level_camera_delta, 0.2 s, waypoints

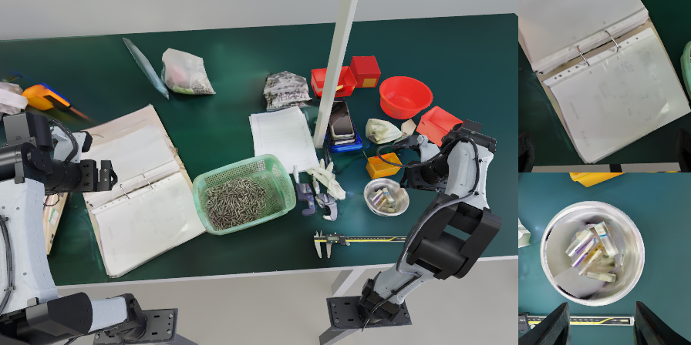R 412 726 452, -13 96 25, 99 15 -5, 45. L -403 582 384, -2 88 47, 100 -2 6, 98. Camera 882, -2 82 57, 100 2 0

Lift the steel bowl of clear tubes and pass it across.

R514524506497499505499
